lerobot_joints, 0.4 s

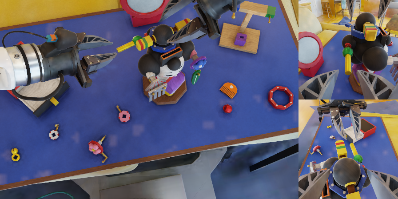R joints 24 -43 -45 -84 74 -6 58, 440 -72 450, -6 76 -64, 100 8 0, 53. L joints 16 -19 10 -103 -65 -2 -33, 435 69 403, 30 -86 -42, -94 -34 1, 26. Camera 78 31 1036, 34 -5 -94, -15 -99 0
{"right_j1.pos": 23.9, "right_j2.pos": -43.1, "right_j3.pos": -45.0, "right_j4.pos": -84.2, "right_j5.pos": 74.0, "right_j6.pos": -5.8, "right_j7.pos": 58.3, "right_grip.pos": 66, "left_j1.pos": 15.7, "left_j2.pos": -18.8, "left_j3.pos": 9.6, "left_j4.pos": -103.4, "left_j5.pos": -64.7, "left_j6.pos": -2.1, "left_j7.pos": -32.7, "left_grip.pos": 33}

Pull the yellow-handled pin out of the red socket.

{"right_j1.pos": 22.9, "right_j2.pos": -44.0, "right_j3.pos": -44.9, "right_j4.pos": -84.7, "right_j5.pos": 73.9, "right_j6.pos": -6.0, "right_j7.pos": 56.8, "right_grip.pos": 67, "left_j1.pos": 15.7, "left_j2.pos": -18.8, "left_j3.pos": 9.6, "left_j4.pos": -103.4, "left_j5.pos": -64.7, "left_j6.pos": -2.1, "left_j7.pos": -32.7, "left_grip.pos": 32}
